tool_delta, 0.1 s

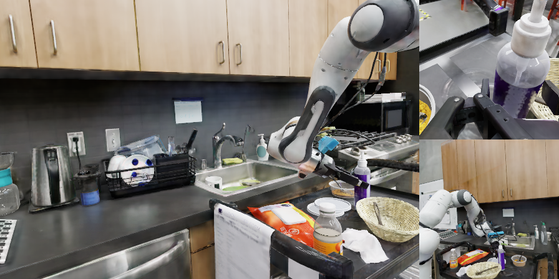R 504 284 854, 88 44 -20, -21 -3 -98, 64. Camera 382, -1 12 99, 100 6 0

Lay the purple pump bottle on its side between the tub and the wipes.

R495499504501497503459
